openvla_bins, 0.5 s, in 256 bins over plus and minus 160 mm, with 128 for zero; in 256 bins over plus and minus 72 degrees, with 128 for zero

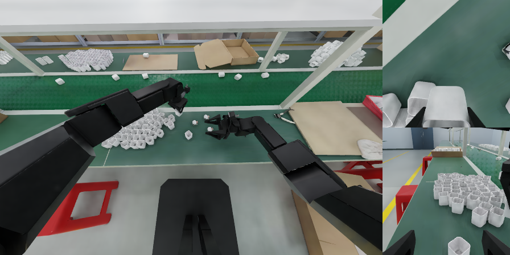R 78 -2 513, -100 1 1, 0 -86 51, 60. L -75 -103 633, 2 50 87, 80 51 -31, 34. Base. Camera 593, -1 -50 -86

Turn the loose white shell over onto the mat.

128 128 128 128 128 128 152 145 153 98 111 160 88 73 128 128 128
